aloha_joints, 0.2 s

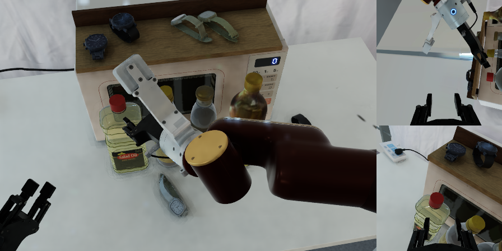R joints 78 17 -83 -93 91 31 -51, 587 95 244, 80 35 -48, 50 -84 20, 46. L joints -37 82 77 -99 35 -14 69, 430 260 293, 62 -65 45, 36 -27 -89, 40. Camera 110 90 833, 59 -11 -80, -18 -98 0
[-0.647, 1.431, 1.350, -1.732, 0.604, -0.248, 1.208, 0.56, 1.360, 0.300, -1.448, -1.620, 1.584, 0.538, -0.897, 0.64]

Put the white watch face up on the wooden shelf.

[-0.647, 1.431, 1.350, -1.732, 0.604, -0.248, 1.208, 0.56, 1.327, 0.312, -1.470, -1.665, 1.566, 0.515, -0.935, 0.64]
